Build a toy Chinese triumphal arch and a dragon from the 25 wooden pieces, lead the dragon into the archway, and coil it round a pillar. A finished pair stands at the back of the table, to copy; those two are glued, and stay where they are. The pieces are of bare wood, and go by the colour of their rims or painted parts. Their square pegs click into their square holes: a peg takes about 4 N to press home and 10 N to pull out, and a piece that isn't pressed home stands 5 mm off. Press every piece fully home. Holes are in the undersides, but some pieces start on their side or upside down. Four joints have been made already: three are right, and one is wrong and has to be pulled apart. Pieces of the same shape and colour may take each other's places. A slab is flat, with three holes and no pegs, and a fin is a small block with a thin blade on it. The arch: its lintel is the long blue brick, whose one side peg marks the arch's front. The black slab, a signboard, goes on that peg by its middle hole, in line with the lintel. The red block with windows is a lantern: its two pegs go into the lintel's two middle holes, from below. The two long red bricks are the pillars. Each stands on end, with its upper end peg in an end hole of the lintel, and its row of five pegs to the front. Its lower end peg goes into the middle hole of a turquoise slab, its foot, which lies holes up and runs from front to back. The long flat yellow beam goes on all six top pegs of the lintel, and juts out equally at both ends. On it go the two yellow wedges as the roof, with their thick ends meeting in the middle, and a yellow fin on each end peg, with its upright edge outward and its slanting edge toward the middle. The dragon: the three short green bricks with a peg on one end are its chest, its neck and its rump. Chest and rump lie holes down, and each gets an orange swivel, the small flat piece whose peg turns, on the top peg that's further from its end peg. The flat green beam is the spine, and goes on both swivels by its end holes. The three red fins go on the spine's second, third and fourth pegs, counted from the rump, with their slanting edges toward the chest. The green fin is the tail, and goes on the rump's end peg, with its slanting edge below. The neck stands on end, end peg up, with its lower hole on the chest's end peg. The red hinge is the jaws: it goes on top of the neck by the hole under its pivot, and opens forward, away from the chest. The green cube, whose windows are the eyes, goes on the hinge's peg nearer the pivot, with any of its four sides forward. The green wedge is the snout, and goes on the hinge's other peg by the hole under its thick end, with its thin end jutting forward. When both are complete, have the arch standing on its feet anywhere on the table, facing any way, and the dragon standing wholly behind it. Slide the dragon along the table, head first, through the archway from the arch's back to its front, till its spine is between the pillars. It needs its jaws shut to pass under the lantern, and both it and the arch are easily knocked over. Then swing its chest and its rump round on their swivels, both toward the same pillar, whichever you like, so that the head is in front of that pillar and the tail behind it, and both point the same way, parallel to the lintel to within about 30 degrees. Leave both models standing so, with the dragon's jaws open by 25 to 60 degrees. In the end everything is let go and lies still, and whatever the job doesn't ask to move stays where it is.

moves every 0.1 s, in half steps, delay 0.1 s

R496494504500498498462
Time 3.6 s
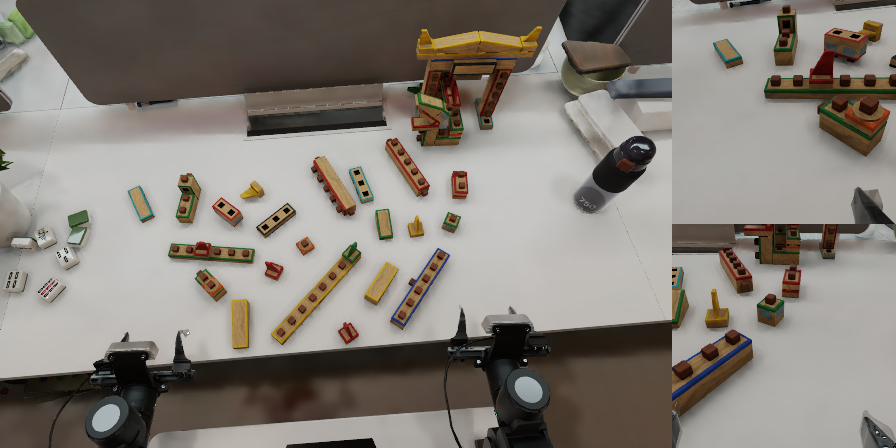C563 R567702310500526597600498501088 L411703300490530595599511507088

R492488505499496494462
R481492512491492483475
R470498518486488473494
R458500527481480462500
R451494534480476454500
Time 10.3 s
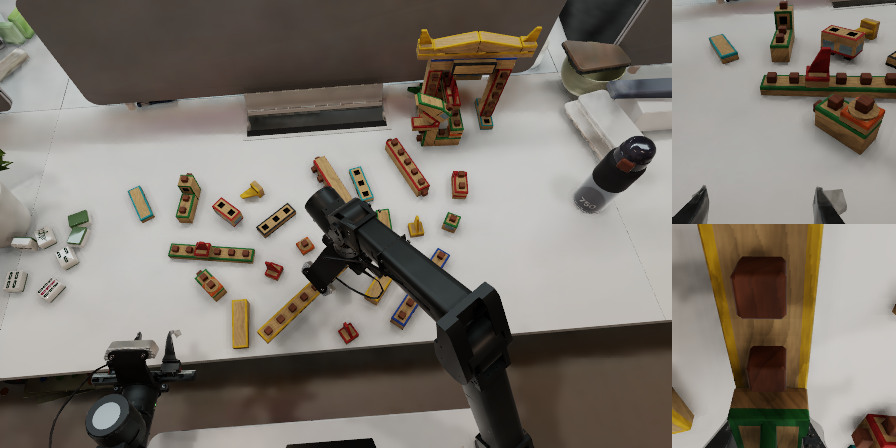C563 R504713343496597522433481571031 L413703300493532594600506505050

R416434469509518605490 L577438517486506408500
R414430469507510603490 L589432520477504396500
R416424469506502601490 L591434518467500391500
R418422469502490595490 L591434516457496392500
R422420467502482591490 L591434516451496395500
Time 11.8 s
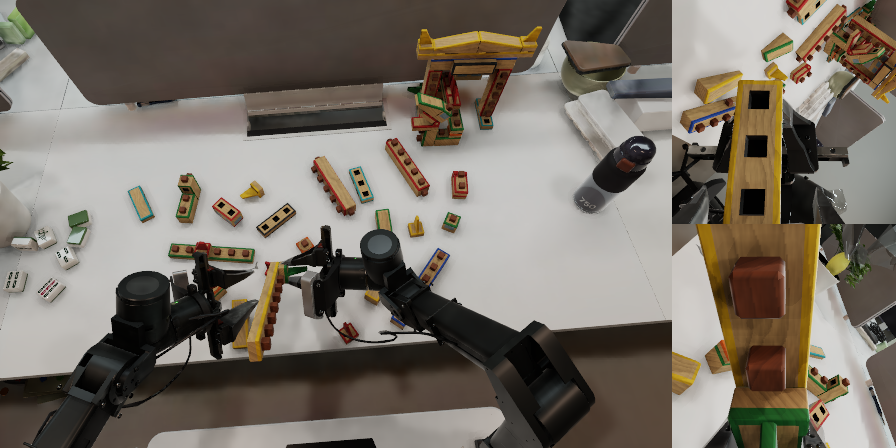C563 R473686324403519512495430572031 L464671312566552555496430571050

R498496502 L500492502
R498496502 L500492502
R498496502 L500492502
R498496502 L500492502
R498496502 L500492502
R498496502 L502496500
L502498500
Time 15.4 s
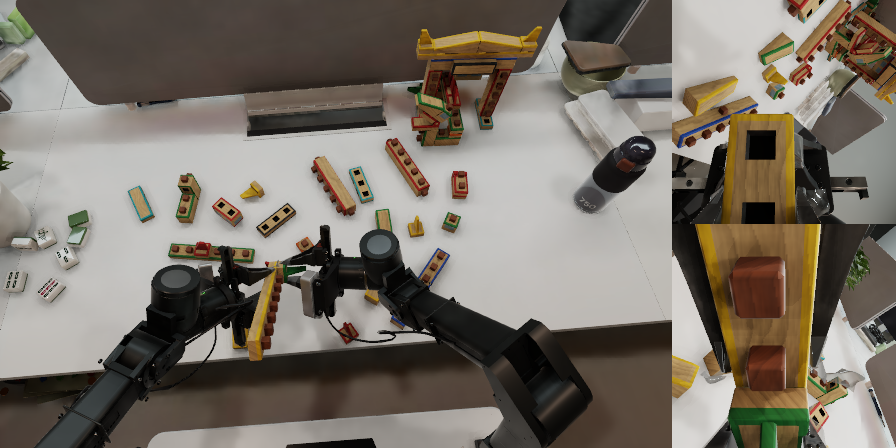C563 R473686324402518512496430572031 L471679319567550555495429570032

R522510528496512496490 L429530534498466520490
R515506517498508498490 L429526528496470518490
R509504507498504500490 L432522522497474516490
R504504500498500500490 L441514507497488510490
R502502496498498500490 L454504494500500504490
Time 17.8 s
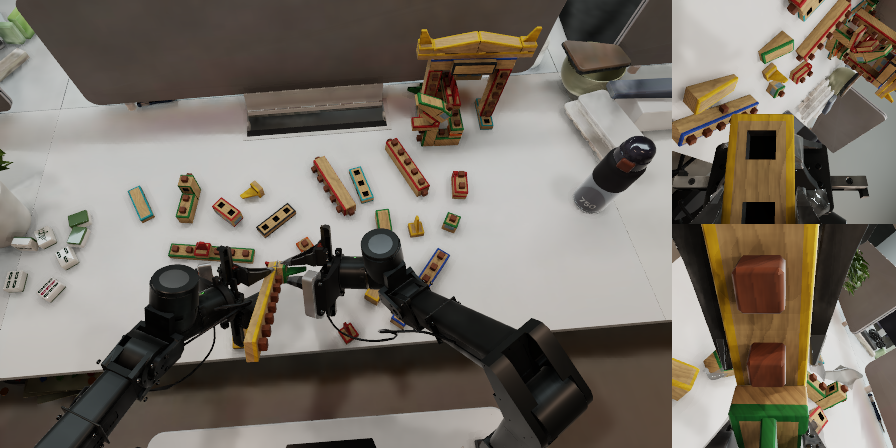C563 R473685324402517510495430571031 L471679318568550554496429570032

R500502504
R500502504
R500502502 L502504500
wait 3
R505504510498506498490 L485510511499490506490
R511506517498510498490 L470516520499482510490
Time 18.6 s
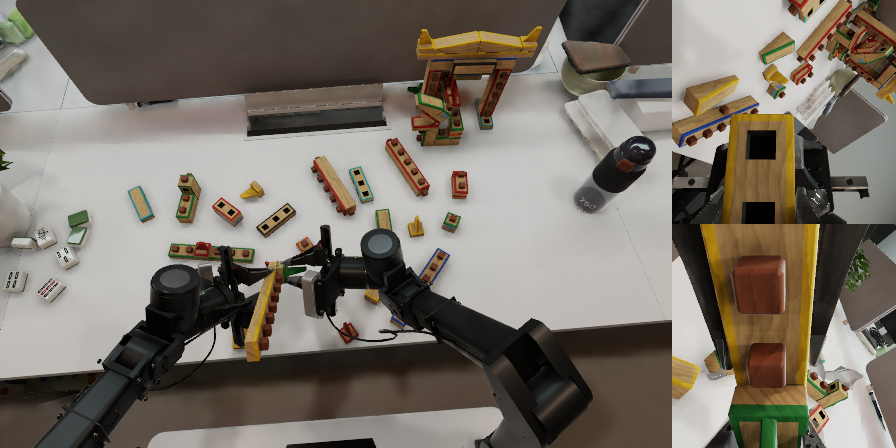C563 R473685324402518510495430572031 L471679318567550555496429570032

R518508526498512498490 L453524528499474514490
R522510530496514496490 L437530537498464520490
R525510532496516496490 L435530539498464520490
R529512537496516496490 L429532538498462520490
R527510534496516498490 L427530536498462520490
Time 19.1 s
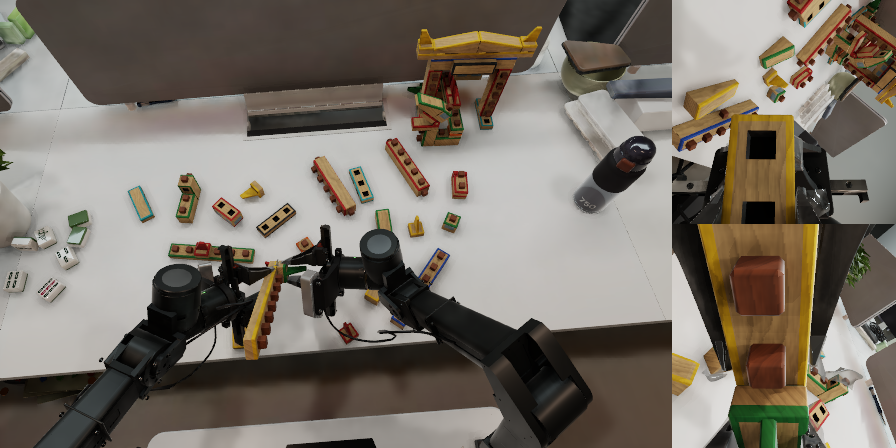C563 R473686324403519512496431572031 L471680319566550555495429570032

R527508532498514498490 L425528536498464520490
R518506522498510498490 L423526530498468518490
R509502509498504500490 L422524526498470518490
R502500500500500500490 L439512505497486510490
R488496479502490502490 L497484468499522490490
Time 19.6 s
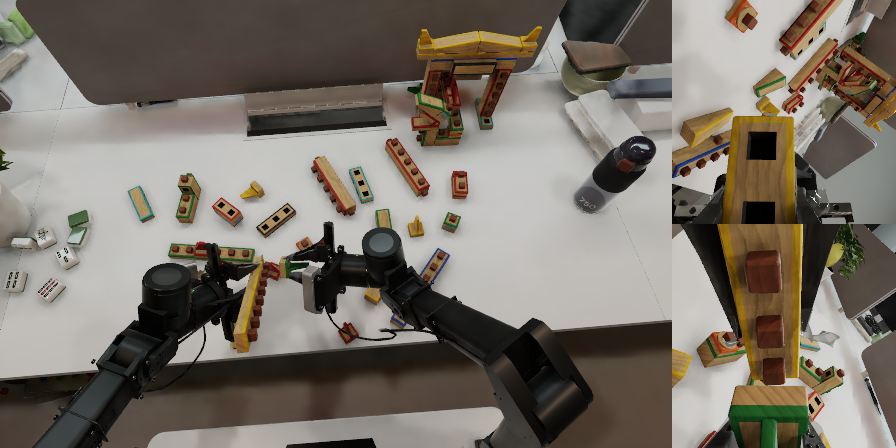C563 R474686327403519516498431572031 L462682322557554562492429570031

R488496477502490502490 L527472462502532482490
R497496488502494502490 L516486481503518490490
R502498496 L505496492500506496490
L502496496
R502500496 L502494496
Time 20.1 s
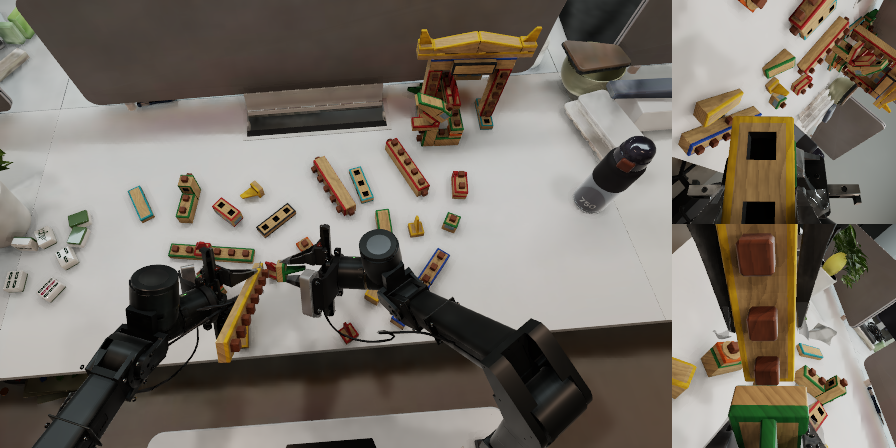C563 R473685324402518513497431572031 L463680318566551555496430571032

L502494496
L502494496
L502494496
L502494496
L502496496
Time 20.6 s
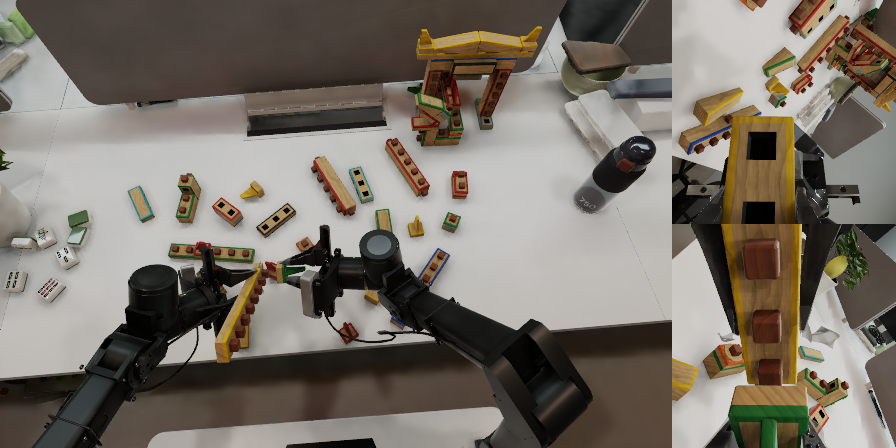C563 R473685324402518511496431572031 L463680318567551555495430571032

L502496498
hold
hold
R515500511494506498490 L474512494495488512490
R530500523490512495490 L449524490488476521490
R549498536483522493490 L401548484476458542490
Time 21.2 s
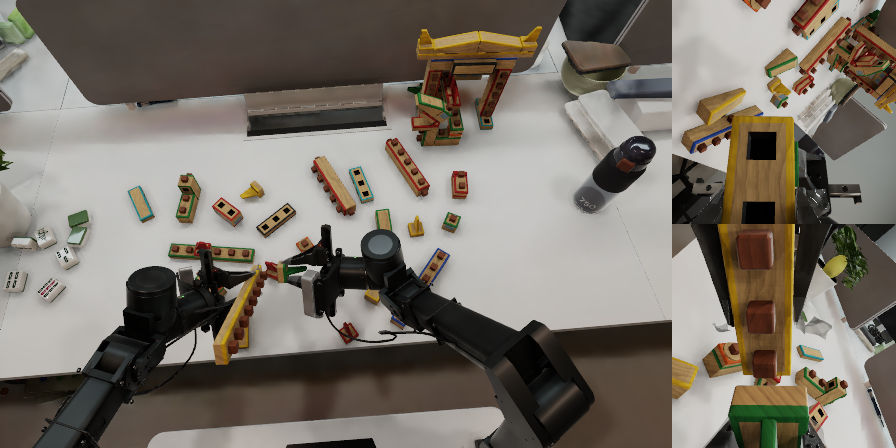C563 R474685325402518513497431572031 L461680317563554556495431572032

R559500541477526490490 L369566477467446557490
R538504527483518493490 L352576469460444571490
R515508511490508495490 L346580465456446575490
R500506502496502498490 L343578461455454579490
R500504502 L343576459453458580490
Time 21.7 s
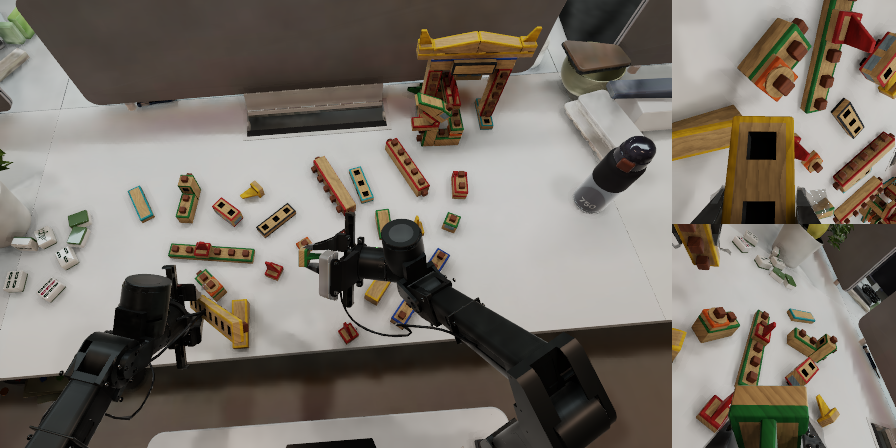C563 R483684331405523523503438578031 L432695311507586550493450586032

L343570459451466582490
L343566459449470584490
L345560459447478584490
L345558457443484581490
L380552466454492564490
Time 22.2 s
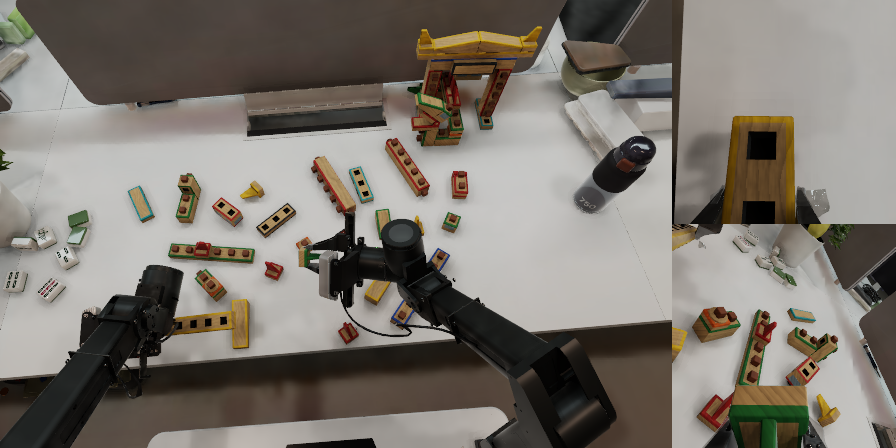C563 R483684331406524523503438578031 L394714301440580503491489599032

L416544477468498547490
L457520490484500527490
L478500494493500515490
L489490493495502510490
L491490493495502510490
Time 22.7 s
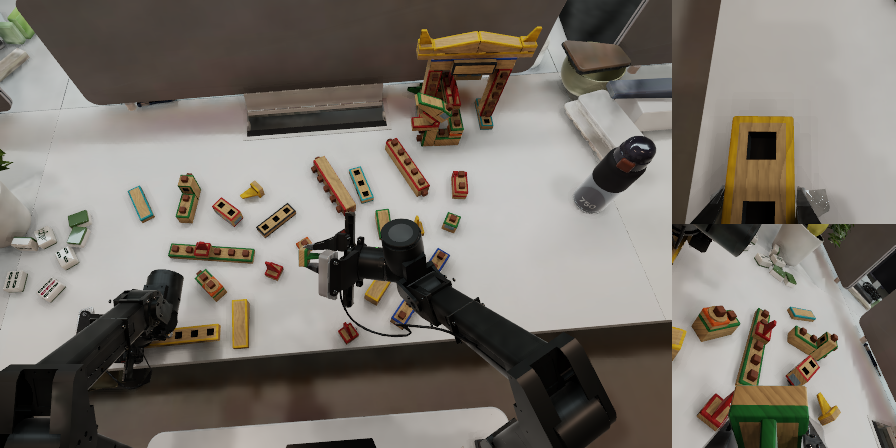C563 R483684331406524523503438579031 L384721299428569493491500600032

L491492493495500510490
L491492491495500508490
L491492491495500508490
L491492491495500508490
L491492491495500508490
L491492491495500508490
L491492491495500508490
L491492491495500508490
L493492491495500508490
L495494494498500506490
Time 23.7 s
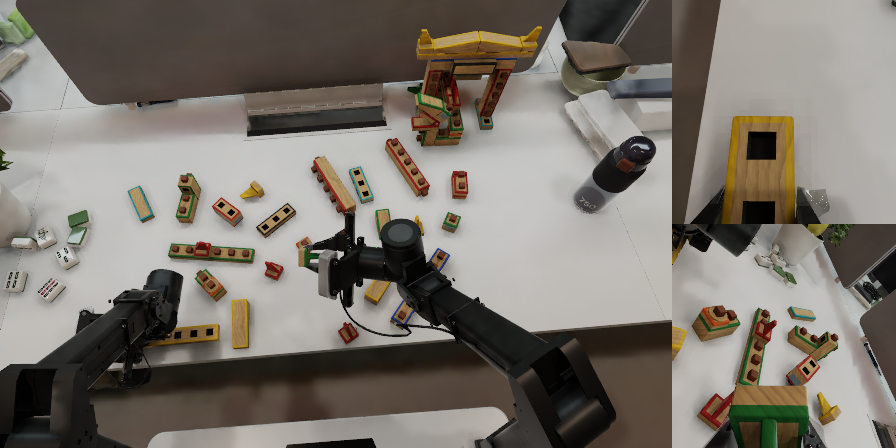C563 R483684331406524523503438579031 L384720299426567493491500600032

L497496494
L496496496
L496496496
L496496496
L496496496
L496496496
L496496496
L498498498
hold
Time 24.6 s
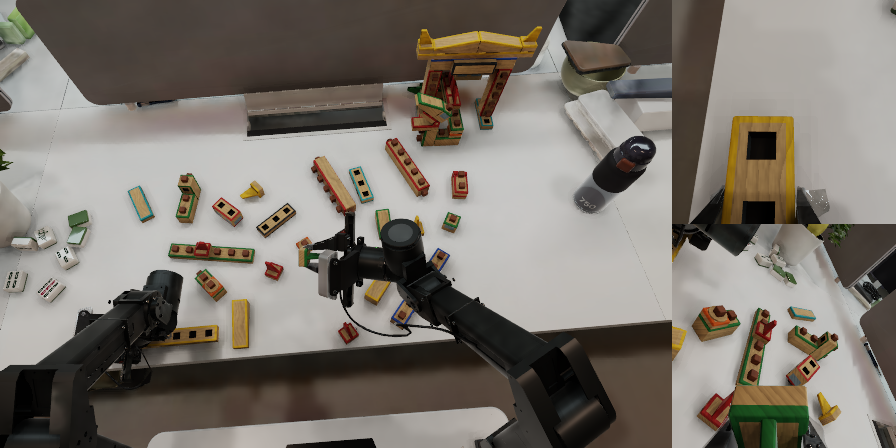C563 R483684331406524523503438579031 L383720299425566493491500600032

hold
hold
L500510498
L500520498
L500520500
L500514504
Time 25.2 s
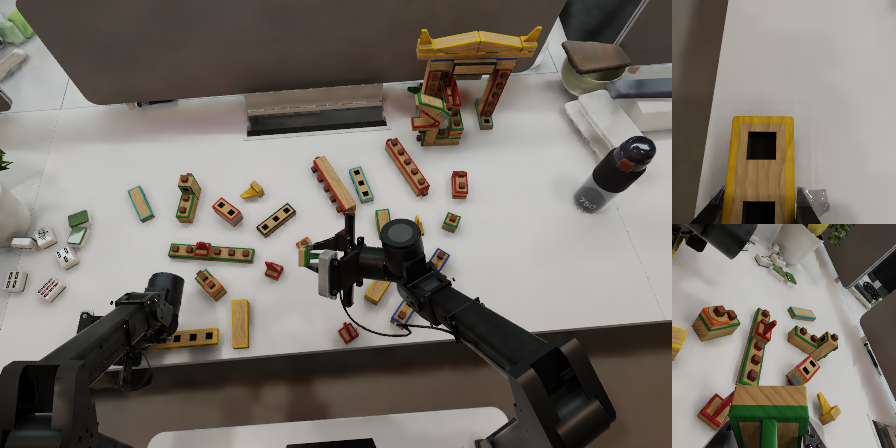C563 R483684331406524523503438579031 L383722298425566492491502600032

L502510504
L502508500
L502506500
L502504500
L502504502
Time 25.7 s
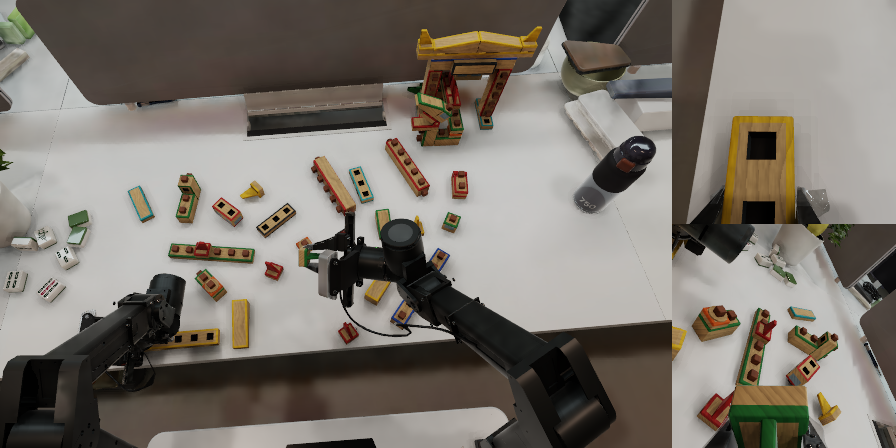C563 R483684331406524523503438579031 L383723298425565493491501600032

L502504502
L502504500
L502504500
L502504502
L502504502
L502504500
L502504500
L502504502
L502504502
L502504500
L502504500498500498514
L502504502498500498514
L502504502500500498510
L502504502
L502504500
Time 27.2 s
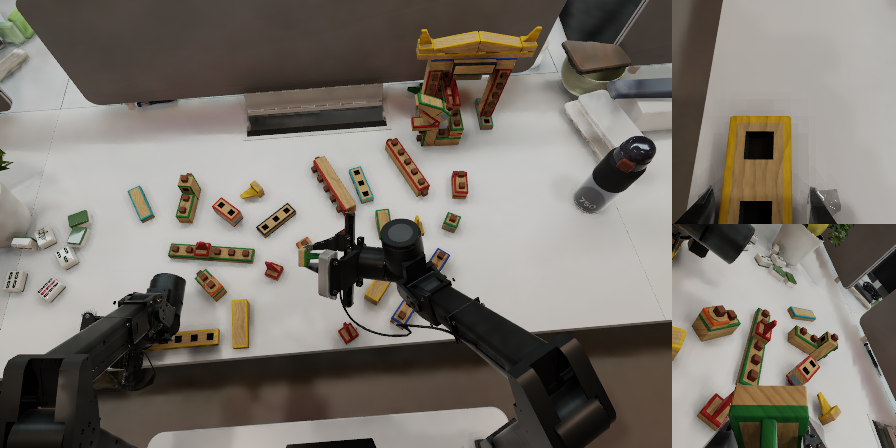C563 R483684331406524523503438579031 L383723299425565493491501600044

L502504500
L502504500
R524510500501510490490 L504484500
R548520502504518482490 L504466498498500496500
R592538502509526463490 L506432495495504490500
R622550504512532449490 L511414487491508483500
R641562500509532437490 L514416481488510477500
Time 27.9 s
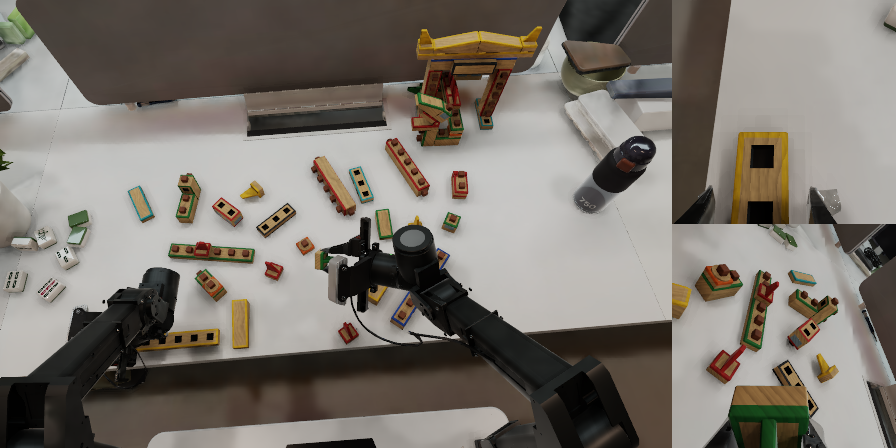C563 R497689331417540538503435576031 L383711299427568494493501600044

R645568498504528430490 L516428479484512475500
R649570494498520426490 L513462485488508481500
R649568492494516423490 L509492491493506489500
R649564492488506423490 L508508497497502492500
R649560492482500424490 L506506501501500494500
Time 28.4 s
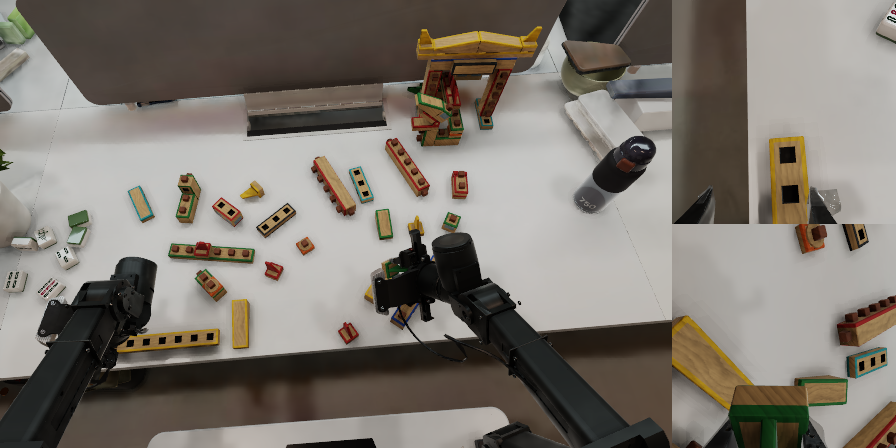C563 R528701331454574549483439577031 L384701296433574492499509600044

R649562489474494426490 L506504502
R648562484468490427490 L506504502
R646560484462482431490 L506504502
R644558486455478436490 L506504502
R610554485462480453490 L506504502
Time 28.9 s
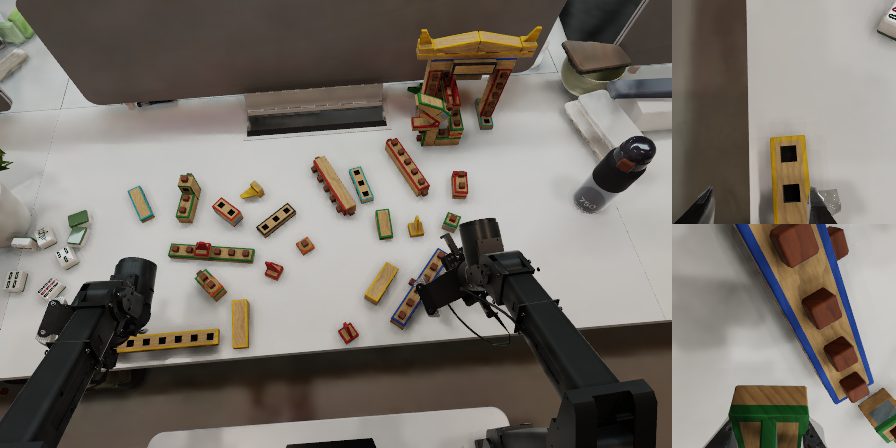C563 R563714330501596528454475585031 L384701295433574492499509600044

R576552484471484467490 L506504502
R535530489483490485490 L504504502
R515510493493494493490
R504500496
R504500494
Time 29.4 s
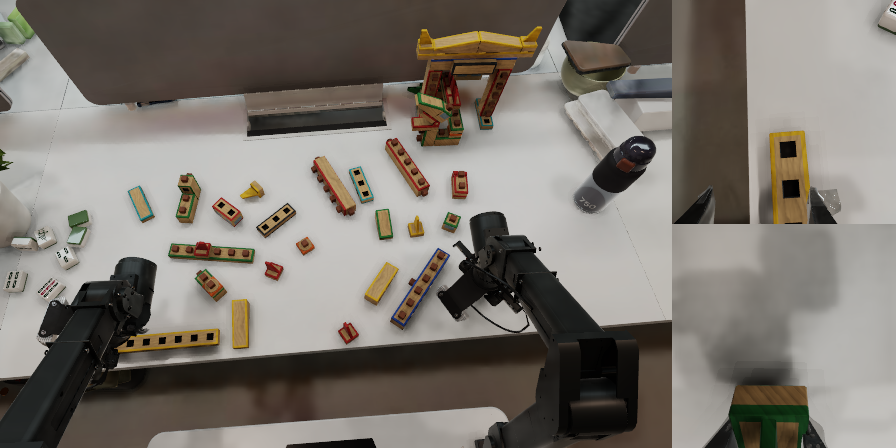C563 R575722329517598514445498583031 L385701296434575493499509600044

R505500492
R503502492
R503502492
R503502492
R505502492
R505502492
R503500492
R503502492
R505502492
R505512490
R505522488494500498490
R505522488
R505516490
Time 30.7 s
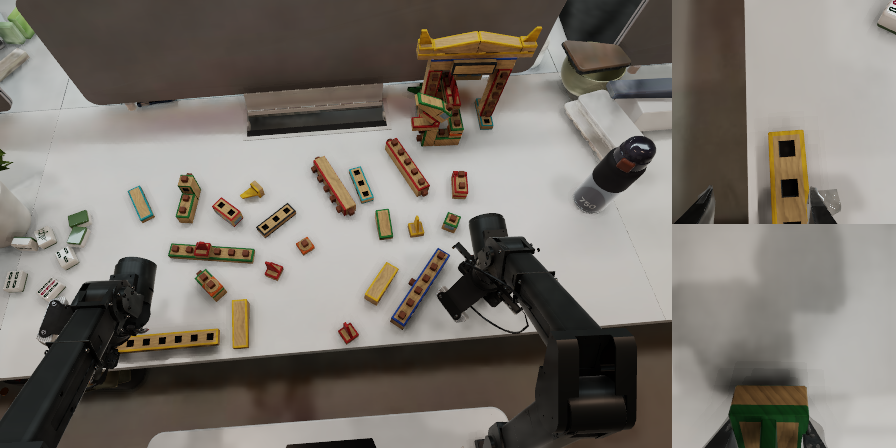C563 R575724329517598513444498583031 L385702296435575493499509600044

R505510492
R505508492
R503506490
R503506490
R505506490
R505506490
R505506490
R505506490
R505506490
R503506492
R503504492
R503504492
R503504492
R503504492
R501504492
R501504492
R501504492
R503504492
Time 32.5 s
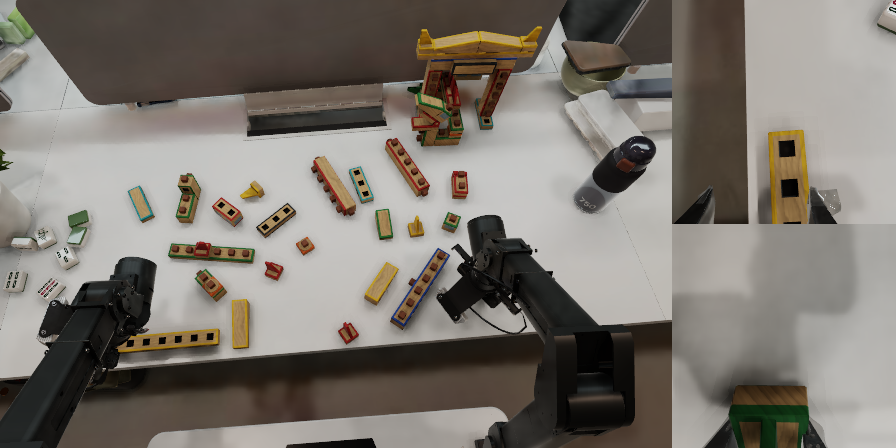C563 R575725329517598514444498583031 L385702296435575493499509600044

R503504492
R501504492
R501504492496500500515 L500500500500500500505
R501504494496500500515 L500500500500500500505
R500502496498500502510
R498498504
R498498506
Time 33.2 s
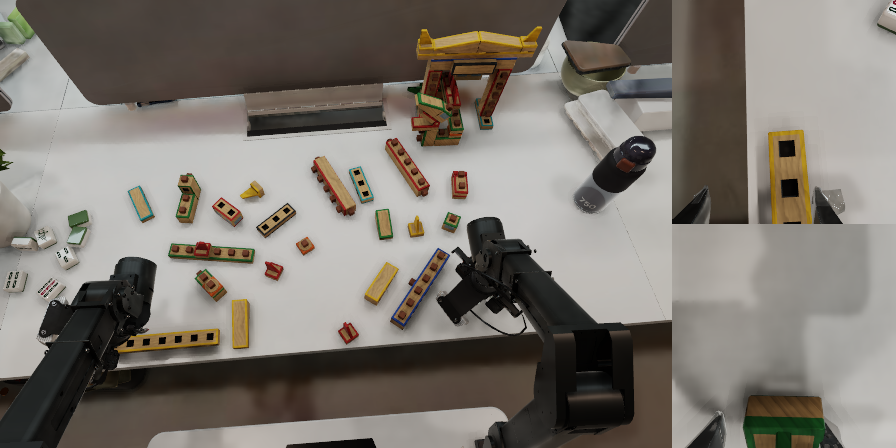C563 R576726327518598511444501583044 L385702296435575493499509600048

R498498506
R494470503 L525502514501504494500
R490442501 L550504528501508486500
R490398497508508505500 L590510548502514476500
R493370493511518509500 L617514560501516468500
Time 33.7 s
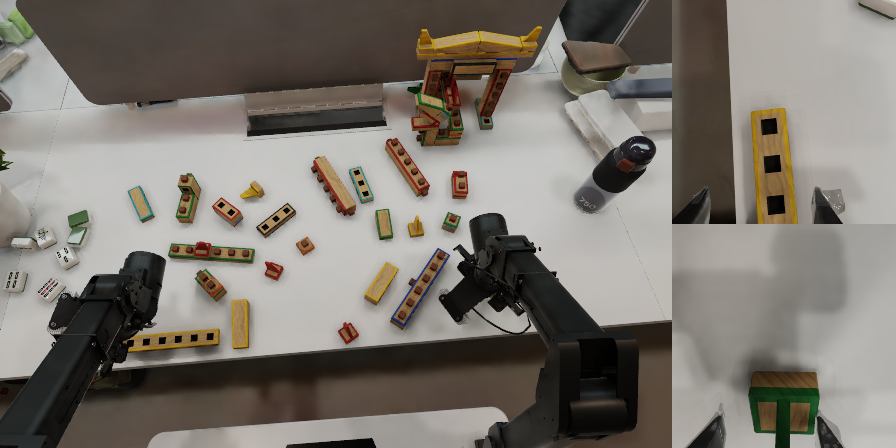C563 R576720327518598511445501584044 L391702300439579496504507600048

R495372488511528513500 L633516565499518464500
R497386484511532515500 L635516568499516462500
R499434486507522511500 L637514566497518462500
R497470494503510506500 L639514568495518461500
R494492499 L637514566493518463500
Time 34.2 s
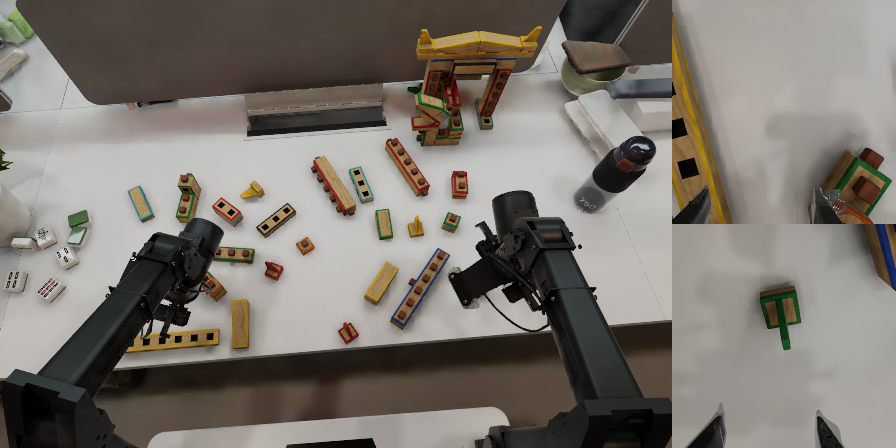C563 R576697325515598516460491591044 L423705319464593505521503598048

R494492503 L637514564491518463500
R494492505 L637514564489520463500
R496492506 L637514564489520463500
R496492506 L607528545488518473500
R496494504 L578538529490514479500
